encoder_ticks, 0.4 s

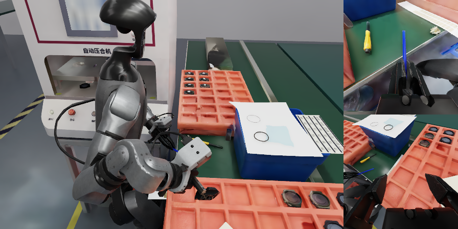R joints 21 -37 -71 -47 27 74 72, 168 -284 182, 76 31 -58, 34 -94 -5, 80. L joints 5 60 -54 -37 -24 11 18, 145 31 9, 57 -64 -52, -75 -66 0, 6. Camera 33 -637 606, 14 82 -55, 99 -16 0
2285,1623,1243,1513,2352,2888,2868,80,2107,2728,1429,1632,1776,2171,2255,6

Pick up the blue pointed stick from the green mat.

2285,1623,1243,1513,2352,2888,2868,80,2113,2734,1430,1630,1780,2165,2251,2
